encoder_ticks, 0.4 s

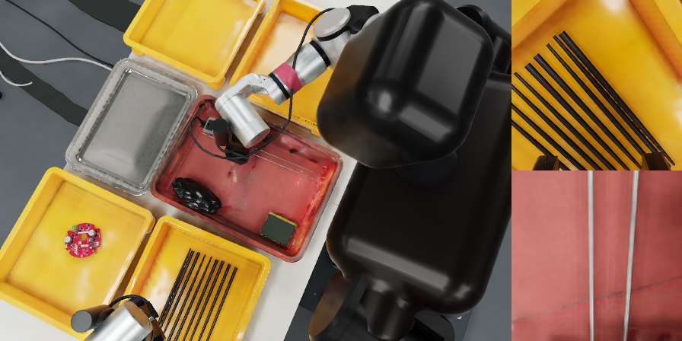R joints -62 -27 59 -78 -45 78 -30, 327 -65 26, 1 0 -100, 3 -100 0, 44. L joints -31 77 -20 -95 73 79 13, 326 412 154, 0 0 -100, 83 -56 0, 44. Camera 166 204 1104, 9 -20 -97, -91 -42 0
1346,1736,2722,1157,1531,2937,1707,44,1696,2922,1826,962,2875,2949,2196,44

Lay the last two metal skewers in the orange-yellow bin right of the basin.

1350,1751,2728,1192,1537,2913,1694,45,1696,2922,1826,962,2875,2949,2196,45
